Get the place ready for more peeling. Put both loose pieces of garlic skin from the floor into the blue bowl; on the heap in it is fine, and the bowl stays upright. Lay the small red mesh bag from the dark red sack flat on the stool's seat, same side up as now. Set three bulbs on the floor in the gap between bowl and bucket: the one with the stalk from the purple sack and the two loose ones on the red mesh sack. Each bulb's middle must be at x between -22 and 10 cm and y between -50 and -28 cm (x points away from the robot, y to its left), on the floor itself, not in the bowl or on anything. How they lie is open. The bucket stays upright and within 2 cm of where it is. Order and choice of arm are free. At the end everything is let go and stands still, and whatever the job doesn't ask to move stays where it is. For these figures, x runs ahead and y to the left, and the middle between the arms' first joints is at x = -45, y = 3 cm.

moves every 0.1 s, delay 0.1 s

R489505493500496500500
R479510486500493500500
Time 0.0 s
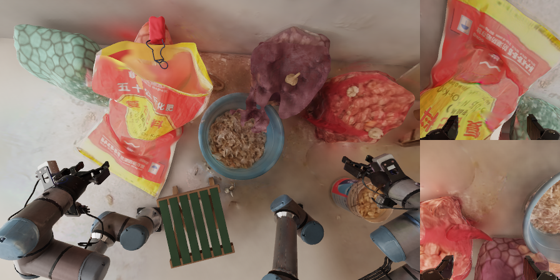C587 R639667242498588548400499498087 L397666239501587548400500501087

R459519474499486500500
R442526464498481500500
R427533456497475499493
R417538451496472499493
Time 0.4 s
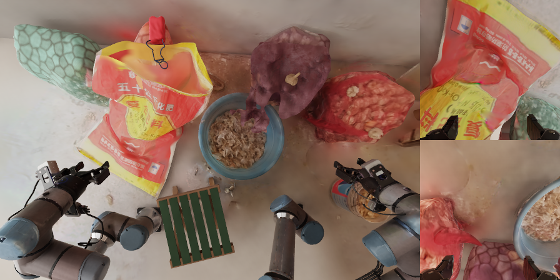C587 R628672236492588546401499486087 L397666239501587548400500501087

R411540447496470498490
R408542445496469497490
R407542444496468497493
R406542443496468498494
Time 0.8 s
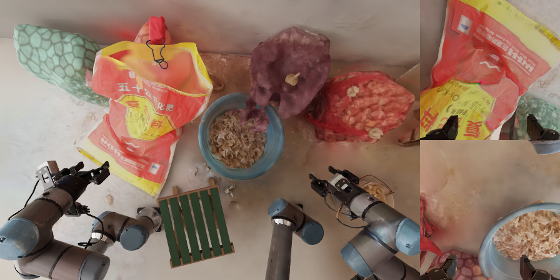C587 R606681224483590540408500461078 L397666239501587548400500501087

R408542440497468498494
R409542438498468499495
R411542435500469500494
R413542433501469501494
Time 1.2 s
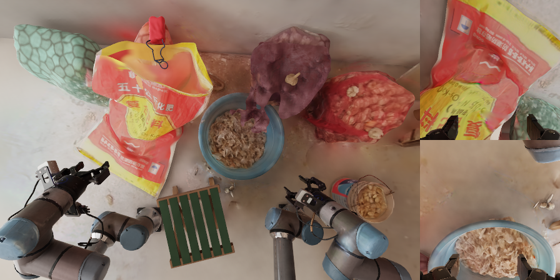C587 R584691210474591532421500438073 L397666239501587548400500501087

R414545433502469502493
R416547434503469503494
R422556439503468504493
R427565444503467504494
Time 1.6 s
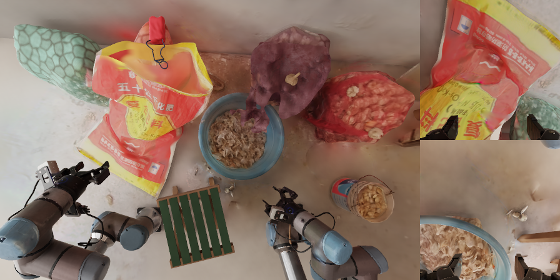C587 R563702195465590526440500420066 L397666239501587548400500501087

R440577456502467504494
R451586467502468504494
R461596479501470502494
R467603488500472501495
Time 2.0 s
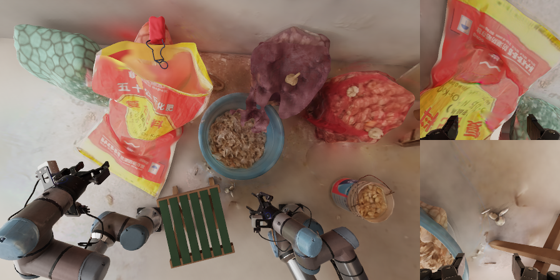C587 R548721186457589517464500407061 L397666239501587548400500501087

R471597494500478500500
R472589497500483500500
R477570498500489500500
R480554499500493500500
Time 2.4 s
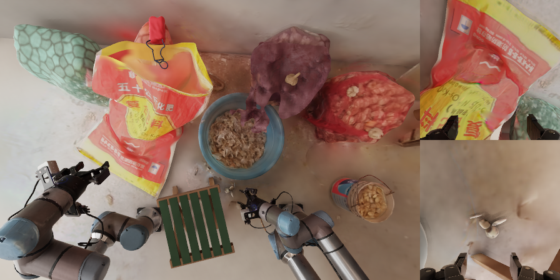C587 R541744186454588509481500402058 L397666239501587548400500501087

R486535499500496500500
R491521499
R496511499
R498506499
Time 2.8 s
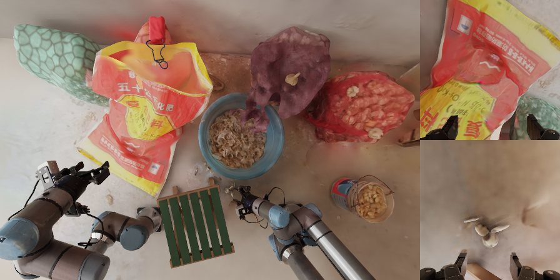C587 R538752186454588507484500401058 L397666239501587548400500501087

R499503499
hold
hold
hold
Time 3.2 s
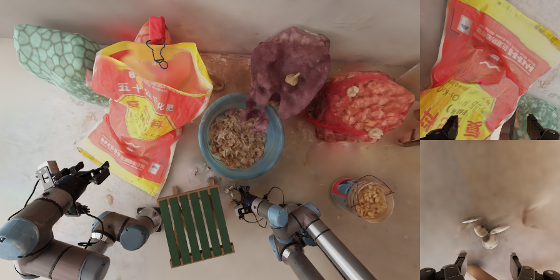C587 R537753185454588507484500401058 L397666239501587548400500501087

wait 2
R496508501
R492517501500498500500
R487527501500497501500
R484534500500496500500
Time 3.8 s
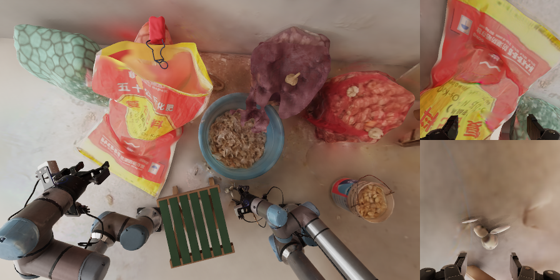C587 R536755186454588507485500401058 L397666239501587548400500501087

R482539500500495500500
R481542500500494500500
R482539500500495500500
R483535500500496500500
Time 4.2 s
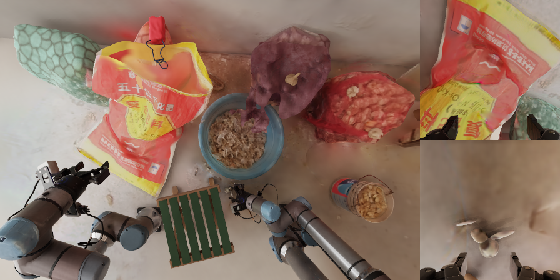C587 R532764186454588505489500401058 L397666239501587548400500501087

R487525500
R491517500
R495510500500500500460
R497506501500500500460
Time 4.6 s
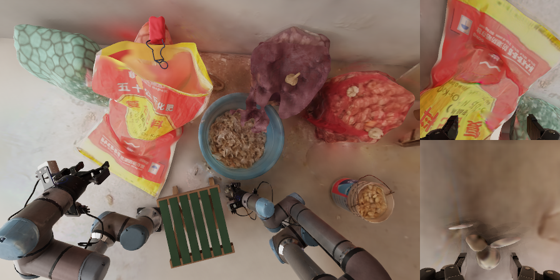C587 R529770186454588504491500400058 L397666239501587548400500501087

R498503501500500500460
R499501501
R499500501500500500460
R499500501500500500470
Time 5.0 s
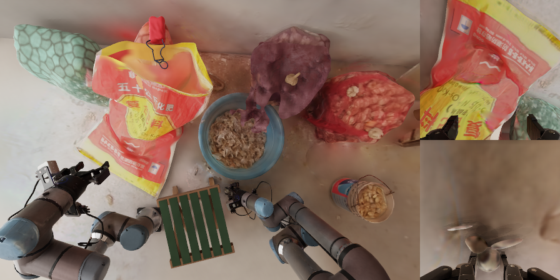C587 R529771186454588504491500400029 L397666239501587548400500501087

R499500500500500500471
R500500500500500500472
R502490500500500500472
R505480500
R511466499
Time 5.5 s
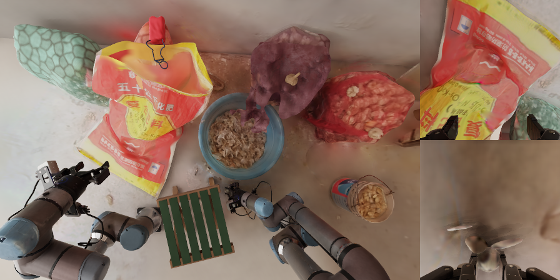C587 R529770186454589504491499400029 L397666239501587548400500501087

R516455499
R517455499
R517457499
R513469499
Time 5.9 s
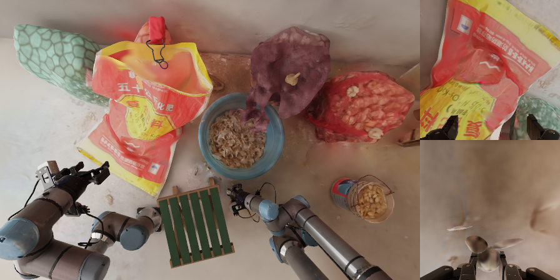C587 R532760185454589504491500400029 L397666239501587548400500501087

R509480499
R505488499
R502494500
R501497500
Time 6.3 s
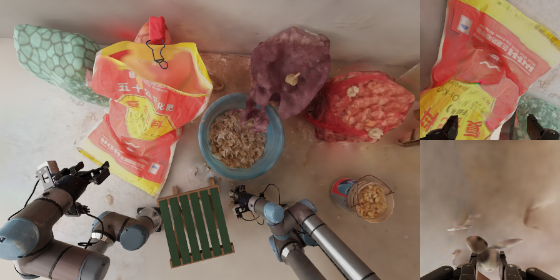C587 R534755185454589504491500400029 L397666239501587548400500501087

hold
hold
hold
hold
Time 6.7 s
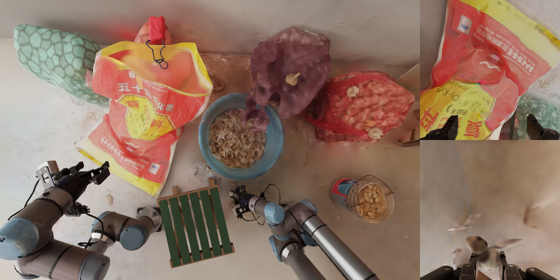C587 R534755185454588504491500400028 L397666239501587548400500501087

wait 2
R504489502500502500490
R508477504500503500490
R515453509500507499490
R521432513500510498490
R526420524500512498490
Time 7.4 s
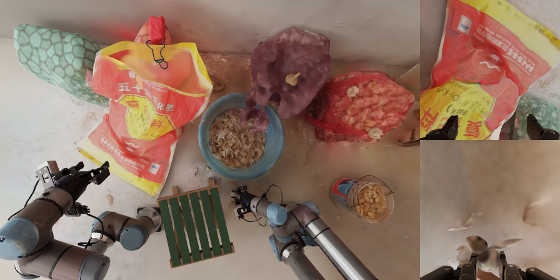C587 R537748187454589506488500401028 L397666239501587548400500501087

R529413534500514497490
R528420552500515497490
R526429567500515498490
R523445585500515498490
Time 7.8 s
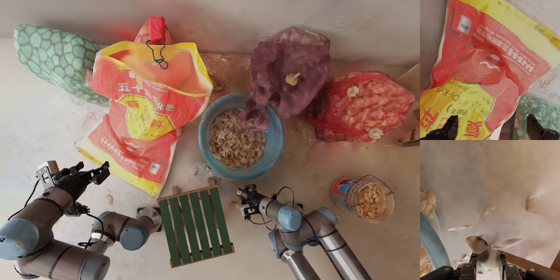C587 R543728196457590511476500403028 L397666239501587548400500501087

R520459598500514498490
R518477606499514499490
R517491610499514499490
R516511601499513499490
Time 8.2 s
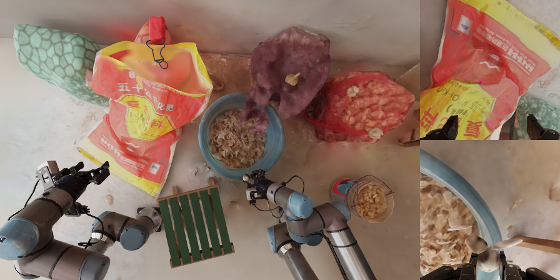C587 R548719216459590515466500406028 L397666239501587548400500501087

R515527591500513499490
R514547576500511499490
R513562565500511499490
R510567546499508500490
